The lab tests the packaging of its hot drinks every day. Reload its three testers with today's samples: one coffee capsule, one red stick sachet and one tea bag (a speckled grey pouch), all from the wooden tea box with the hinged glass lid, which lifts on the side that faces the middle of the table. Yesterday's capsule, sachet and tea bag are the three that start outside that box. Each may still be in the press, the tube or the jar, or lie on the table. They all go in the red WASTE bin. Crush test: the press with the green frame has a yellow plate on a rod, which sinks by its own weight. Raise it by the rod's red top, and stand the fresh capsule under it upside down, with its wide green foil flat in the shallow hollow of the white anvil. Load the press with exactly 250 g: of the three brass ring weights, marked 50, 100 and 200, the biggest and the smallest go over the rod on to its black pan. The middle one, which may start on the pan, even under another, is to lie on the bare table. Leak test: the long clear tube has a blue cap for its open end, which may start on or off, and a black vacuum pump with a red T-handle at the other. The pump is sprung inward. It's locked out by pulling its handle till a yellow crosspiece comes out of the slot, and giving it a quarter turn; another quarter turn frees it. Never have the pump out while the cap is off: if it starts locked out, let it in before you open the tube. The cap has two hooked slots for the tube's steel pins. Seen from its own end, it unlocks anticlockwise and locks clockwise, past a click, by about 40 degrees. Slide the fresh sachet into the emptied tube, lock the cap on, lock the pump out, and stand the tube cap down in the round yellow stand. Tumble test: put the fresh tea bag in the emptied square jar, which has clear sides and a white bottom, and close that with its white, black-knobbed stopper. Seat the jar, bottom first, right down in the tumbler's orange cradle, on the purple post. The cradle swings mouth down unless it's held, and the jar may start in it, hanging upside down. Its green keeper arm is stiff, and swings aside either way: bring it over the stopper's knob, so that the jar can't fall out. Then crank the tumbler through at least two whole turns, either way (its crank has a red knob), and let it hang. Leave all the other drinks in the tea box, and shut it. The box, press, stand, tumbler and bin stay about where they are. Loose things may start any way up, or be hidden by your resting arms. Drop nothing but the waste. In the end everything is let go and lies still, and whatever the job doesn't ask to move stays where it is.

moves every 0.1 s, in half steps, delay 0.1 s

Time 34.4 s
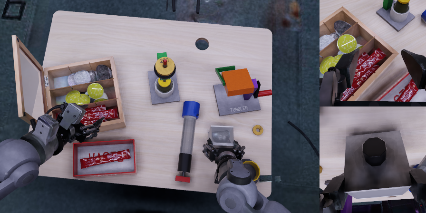C573 R546779313505582556400502506070e610718206 L452746325538571559583502444059e354674224

R476416530489508517490e512482573
R473446518490512523490
R467464515494516529490
R465478509492518531490e512484521
R464480505490518531490e516476523
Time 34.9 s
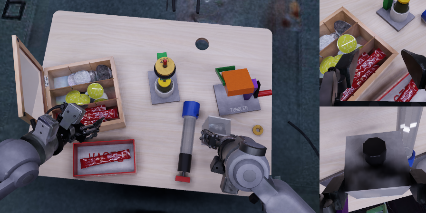C573 R539767316492589545403482517070e610718218 L452746325538571559583502444059e354674224

R473480508490516527490
R466480507490516529490
R464480507490518531490
R462482505490518531490e504494502
R464484503490518531490e508492499
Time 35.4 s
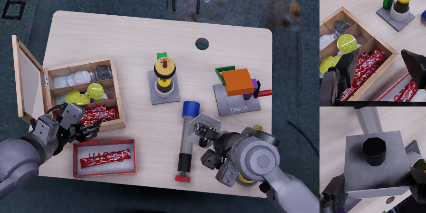C573 R530763316473588538416460535070e611717220 L452746325538571559583502444059e354674224

R468482503490518529490
R466482503490518531490
R462482503491518533490
R464486501488516529490
R466486501490516527490e493510489
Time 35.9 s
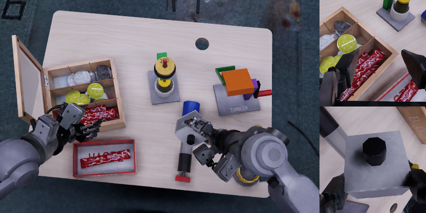C573 R521759316456582536436443552070e610718218 L452746325538571559583502444059e354674224

R472492502492512521490e494508495
R482502499489508515490
R478510504481512512490
R474518504475514512490
R466518505473514514490
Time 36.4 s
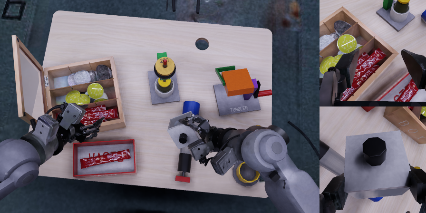C573 R516760316447579530453443567070e607721219 L452746325538571559583502444059e354674224

R470524504471514512490
R466522507471514512490e481506542
R466522507469516513490e487500543
R470524506469514513490
R470526506469514513490
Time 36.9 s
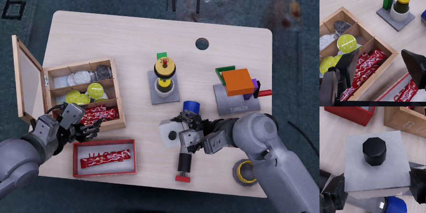C573 R508767316442580516469460587070e601724227 L452746325538571559583502444059e354674224

R468524507469516513490
R466524505469516513490e487498535
R466524505469514513490e493492535
R476528506471514510490
R474524506471514510490
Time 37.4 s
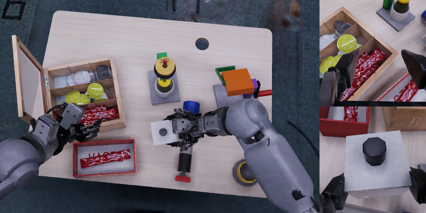C573 R501774316434575502486485598070e596726235 L452746325538571559583502444059e354674224

R472522502473512510490
R480510506485508507490e500492520
R488512503494504504490e513484515
R500518502498500500490
R498520498
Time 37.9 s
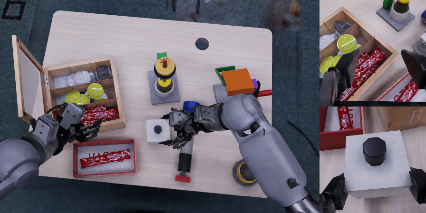C573 R497780316429571496494500600070e593726238 L452746325538571559583502444059e354674224

R494508500
R492506501
R494510500e509490507
R494512498e509490507
R500514498
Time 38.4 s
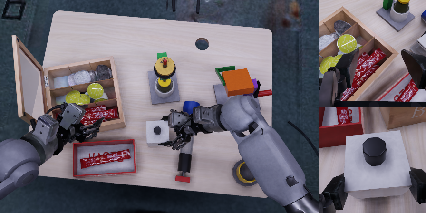C573 R497783316429570495494501600070e593726239 L452746325538571559583502444059e354674224

R498508500
R496502502500500500518
R496502502500500500518
R496502500500500500516
R496500500500500500507
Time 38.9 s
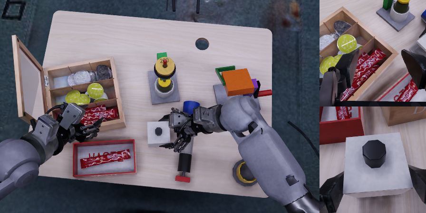C573 R497785316429571495494501600083e594725239 L452746325538571559583502444059e354674224

hold
hold
R496500498
R496500498
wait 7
R500478500
R500458500
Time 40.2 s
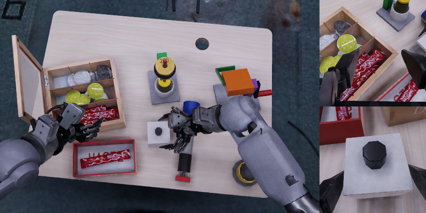C573 R497784316429571495494501600087e594725239 L452746325538571559583502444059e354674224

R500448502500502502500
R502450502
R504470500500500502460e517484507
R504488504500500500460e513486507
R506502502500500498460
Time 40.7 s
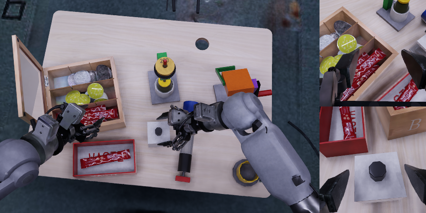C573 R496775316428570495495502600070e596723240 L452746325538571559583502444059e354674224

R504502502500500500460
R504500502500500500460
R504500502500500500464
R504500502500500500479
R504500500500500500480
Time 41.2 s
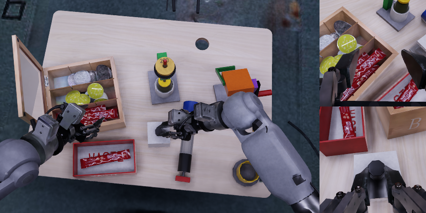C573 R496775316429570495495502600022e597722241 L452746325538571559583502444059e354675225

R504500500500500500479
R502500502
R502500502
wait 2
R502480500 L518510497494502502500
R502460500 L537522491489504507500
R511454507 L557526489487504509500
R521460512 L563530489487504511500
R523468512e527468512 L557532489487506513500
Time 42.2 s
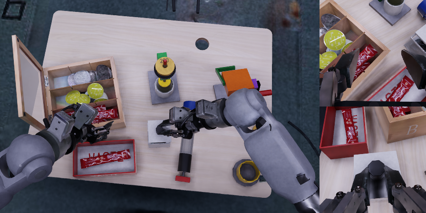C573 R497769316428570495495502600022e598720242 L459750323535577553582501443059e358684233

R538470521e533460513 L561532487485508513500e532472622
R558474527 L557532489485508515500
R567472533 L555530492487506515500
R567470535 L555532490487506513500
R565470535e531456512 L553532490487506511500
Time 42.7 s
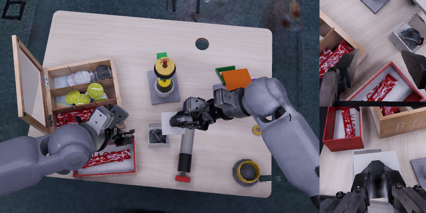C573 R509761321428570494494502600022e605713244 L474759319528587540579502439059e367680262

R567470537e533450513 L552532492487506511500
R550482526 L536520497493504509500e547480562
R548480524 L534520497493504509500e549480558
R552476524 L540526493489504511500
R567470535e523452512 L550528492489504511500
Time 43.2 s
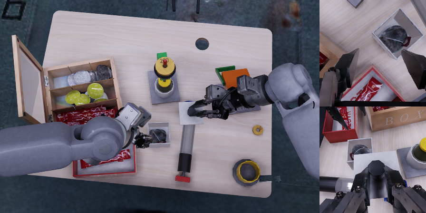C573 R522755327429570494494502600022e610705247 L486766316522593529576502436059e381677280

R546478526e523454512 L530520498493502507500
R550484524 L526518496493502507500e548466542
R552480522 L530520494491502509500e558456549
R540494503 L520510500496504506500
R518512478e526474478 L502504506
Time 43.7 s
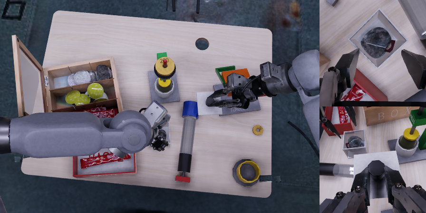C573 R534750333429570495495502600022e613697248 L494771314516597520575502434059e394674292

R500530454e529476468 Le511462511
R502536450 Le513450515
R496530454
R497524462
R498518472 Le515460511
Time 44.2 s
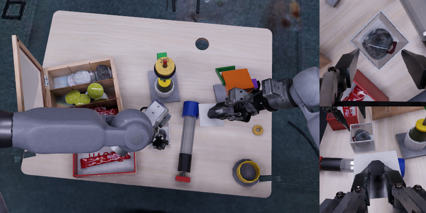C573 R535756324429570496495501600022e619694242 L494772315515597521575502433059e397667294

R498516476 Le519450515
R498512480e511484491 L496498504
R499510482e512482495
R503508488 Le515466507
R499506488 Le521458508
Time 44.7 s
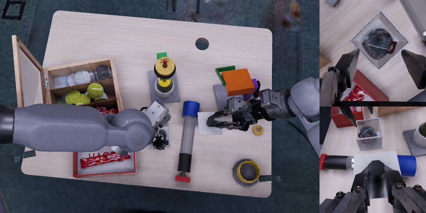C573 R534760319429570495495502600022e621692238 L495772314516597520575502434059e400661296

R499506488 L496498502
R499506486
R499506490 Le514474505
R500502494 Le514474505
R500500496
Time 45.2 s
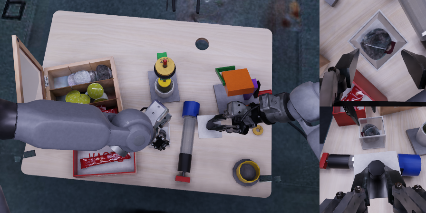C573 R534761317429570495495501600022e621692237 L495771314516597520575502434059e403654297

hold
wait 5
L502506504494500504505
L505512508489500509505
L505516518487500513500
L506520520485498515500e576470522
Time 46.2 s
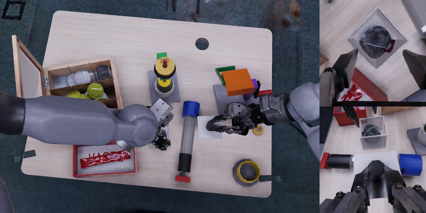C573 R534761317429570495495502600022e622692237 L495773314511598514574501433063e408652299

L505524518493498509500e566472517
L498526522
L495532510
L500530504
L498520502e524492504
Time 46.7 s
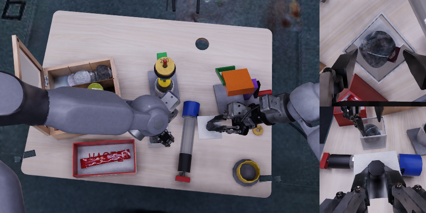C573 R534761317429570495495502600022e622692237 L496780316506599509574502433064e418650302

L498516502500500502494e526484504
L496514506500500502494
L498514506500500500495
L498512504
L498512502
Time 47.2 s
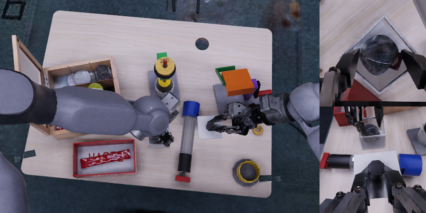C573 R534761317429570495495502600022e622692237 L497783317506599509574502433058e422650303

L498514500e516496503
L496518500e518498503
L494518500
L490516499500498502460
L492514499500498502460
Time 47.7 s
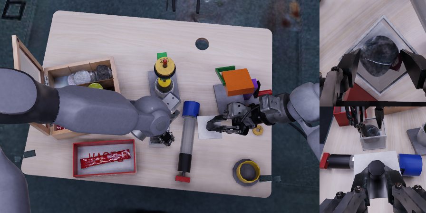C573 R534761317429570495495502600022e622692237 L498784317507599509574502433051e423649303

L490508499500498502460
L492504499498500502471
L492504499498500502479
L500500500500500500494
L500500500
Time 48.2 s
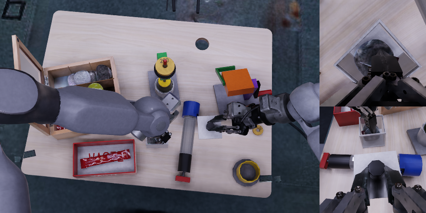C573 R534761317429570495495502600022e622692237 L497785317506599509574502433000e423650303

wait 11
L498482498
L498466498
L498454498
L498450498
L498454498
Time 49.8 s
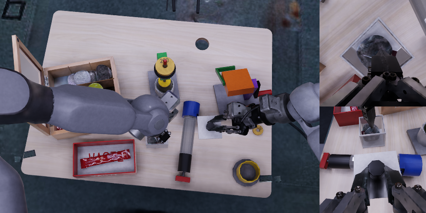C573 R534761317429570495495502600022e622692237 L496778316506599509574502433000e421646302

L498458498e501458492
L498476498e508470495
L498492502
hold
hold
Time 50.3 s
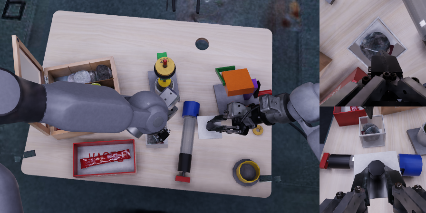C573 R534761317429570495495502600022e622692237 L496772316506599509574502433000e420639301

hold
R508522497 L481496514500492500540
R518542497 L462490529502484500540
R528560494 L445488543504476500540
R525564492 L441486545504476500540
R525566492 L439488545504476500537
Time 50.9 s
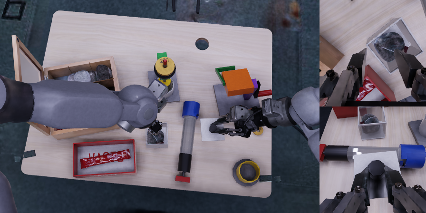C573 R538769317428570496495501600022e621693236 L488770322505599511582502443045e415638299

R516542495 L464492529504486500525e485482489
R512532495 L464492529504486500511e487482489
R510532497 L451488536504480500500
R514542495 L437488545504474500500
R508530497 L460492531504484500500
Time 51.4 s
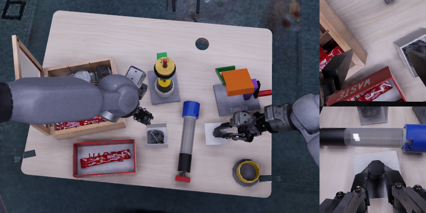C573 R542779316428570496495501600022e620696235 L476768330504599515591503458075e407635295

R504522498 L461494533504484500500
R500520500 L449496540504480500500
R502524498 L436496549504474502500
R500516498 L460496531502484500500
R500516498 L461498533504484500500e469518488
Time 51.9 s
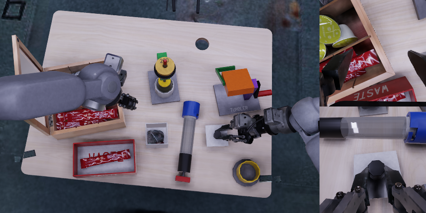C573 R543784315428570496495501600022e619698236 L464766339501598518596504474075e401635292

R498520500 L449502540504480500500e461526487
R500524498 L439504545504476500500
R500516498 L462502529502484500500
R500508498500500500520 L460504531504484500500
R498504500500500500520 L449508538504478500500
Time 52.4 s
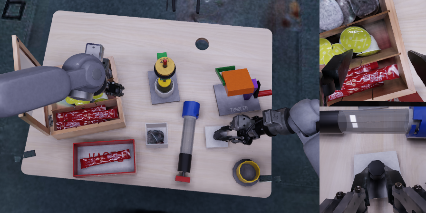C573 R543787315428570496495501600022e618699236 L454767348498598521599504489075e394638290

R500504498500500500517 L435512545504474500500e465538487
R500502498500500500507 L458508529502484500500e469536488
L464508525502486498500
L464504531504484498500
L456506532502482500500
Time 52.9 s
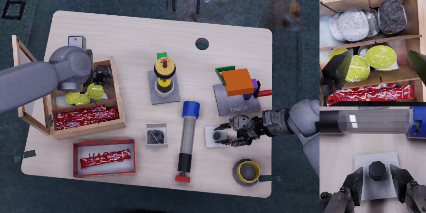C573 R543787315428570496495501600040e618699236 L443768356496597523600503506075e389644288

L466506525502486500500e483528493
L472506520502490500500e481532491
L485504509500494500500
L489502509500496500500
L489502511502494500500
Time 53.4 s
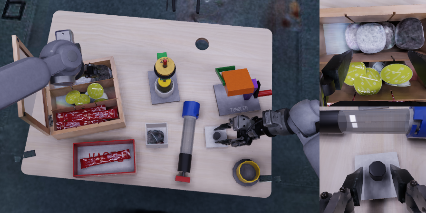C573 R543788315428570496495501600040e618699236 L436770361493597524599503515075e386649286

L485504509500494500500e490520495
L487502507500496500500e487524493
L487502509502496500500
L489502507500496500500
L487502507500494500500
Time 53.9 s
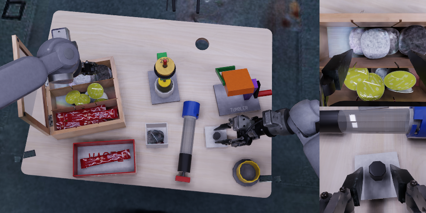C573 R543788315428570496495501600040e618699236 L433770363493597525598503519075e385652286

L491502507
L494502504e492516495
Le492514495
hold
hold
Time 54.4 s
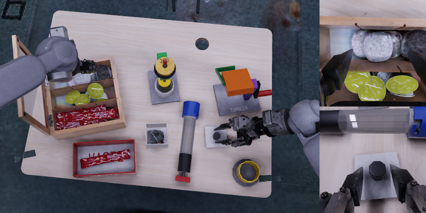C573 R543788315428570496495501600040e619699236 L432770364492597525598502521075e384654285

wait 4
R508480501
R516462501
R510450505500500502540
R500450506500500504540
R468458503501498510538
